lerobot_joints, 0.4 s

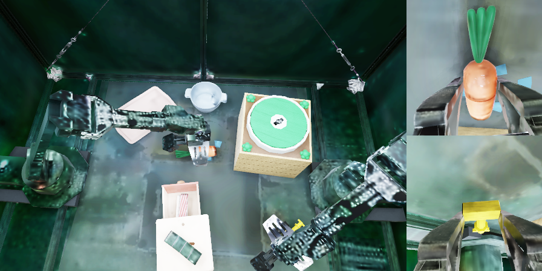R joints 38 7 34 -1 69 0, -148 -281 50, 24 -29 -93, 76 65 0, 43. L joints 14 35 -7 0 61 -177, 113 -4 22, 0 1 -100, 99 16 1, 38. Camera -232 -27 927, 41 2 -91, 5 -100 1
{"right_j1.pos": 38.3, "right_j2.pos": 7.3, "right_j3.pos": 34.4, "right_j4.pos": -0.6, "right_j5.pos": 69.1, "right_j6.pos": 0.3, "right_grip.pos": 68, "left_j1.pos": 14.2, "left_j2.pos": 34.7, "left_j3.pos": -6.7, "left_j4.pos": 0.3, "left_j5.pos": 61.3, "left_j6.pos": -176.8, "left_grip.pos": 59}

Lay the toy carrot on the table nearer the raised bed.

{"right_j1.pos": 38.3, "right_j2.pos": 7.3, "right_j3.pos": 34.4, "right_j4.pos": -0.6, "right_j5.pos": 69.1, "right_j6.pos": 0.3, "right_grip.pos": 0, "left_j1.pos": 14.7, "left_j2.pos": 34.7, "left_j3.pos": -6.6, "left_j4.pos": 0.3, "left_j5.pos": 61.2, "left_j6.pos": -176.8, "left_grip.pos": 94}
